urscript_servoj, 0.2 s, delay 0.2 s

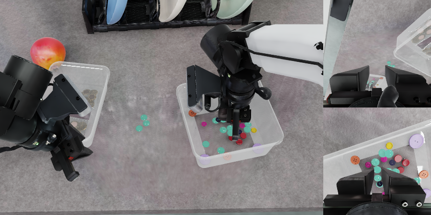R joints 30 111 70 -46 2 -54, 308 -135 15, 6 -2 -100, -99 12 -7, 13. L joints -28 63 44 -46 14 31, 199 145 113, 22 -41 -88, 88 47 0, 28. Camera -116 -11 717, 54 3 -84, 0 -100 -3
servoj([0.5154, 1.9428, 1.2217, -0.8081, 0.0420, -0.9347]) # right
rq_move(218) # right
servoj([-0.4961, 1.1016, 0.7631, -0.8080, 0.2442, 0.5352]) # left
rq_move(177) # left

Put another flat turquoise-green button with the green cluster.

servoj([0.5092, 1.9308, 1.2460, -0.8434, 0.0343, -0.9314]) # right
rq_move(243) # right
rq_move(176) # left
